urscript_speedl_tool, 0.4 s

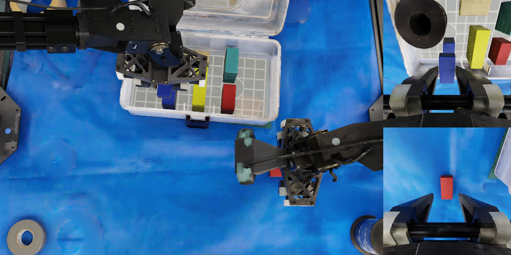R 184 721 75, -2 100 -1, 1 1 100, 45. L -52 670 231, -1 100 -1, 100 1 -9, 26. Camera 787, 0 98 21, 100 0 0

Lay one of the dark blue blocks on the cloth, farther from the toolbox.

speedl(in_tool([0.004, 0.072, -0.093, 0.00, 0.00, 0.48]), a=5) # right
rq_move(48) # right
speedl(in_tool([-0.078, 0.010, 0.008, 0.02, 0.00, -0.06]), a=5) # left
rq_move(199) # left
